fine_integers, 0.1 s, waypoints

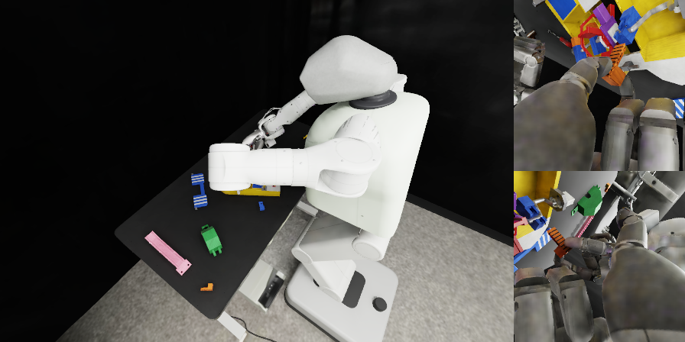R 432 19 145, -35 72 -60, -94 -27 22, 92, tips -62 -46 199, -62 -158 197, -24 -79 96, -4 -83 91, 16 -88 80. L 472 77 120, 5 -50 -86, 83 50 -25, 18, tips -42 81 195, -42 107 195, -25 76 100, -5 79 94, 14 83 85. Camera -22 656 935, 36 -57 -74, -84 -54 0
43249,1881,14461,-19322,16247,11541,9199,-6189,-4600,19868,-6213,-15766,19705,-2391,-7858,9609,-434,-8266,9054,1642,-8808,7972,47158,7695,12025,12915,24651,-6333,1829,-4180,8072,19465,-4217,10746,19486,-2494,7647,9951,-475,7870,9416,1407,8250,8461

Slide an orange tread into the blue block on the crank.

43237,1873,14462,-19318,16243,11548,9500,-6179,-4626,19874,-6192,-15723,19719,-2391,-7859,9609,-426,-8254,9067,1633,-8821,7960,46907,7267,11678,12702,24582,-6505,0,-4182,8065,19468,-4216,10743,19484,-2494,7648,9950,-477,7875,9410,1407,8250,8461
